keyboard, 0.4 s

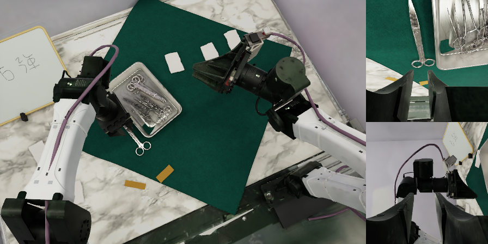R 40 525 249, -87 2 48, 1 100 -1, 34. L -170 697 141, 8 100 2, 83 -8 56, 24. Camera 774, 0 97 22, 100 0 0

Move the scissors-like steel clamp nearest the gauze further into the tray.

L> a1 f11 s1
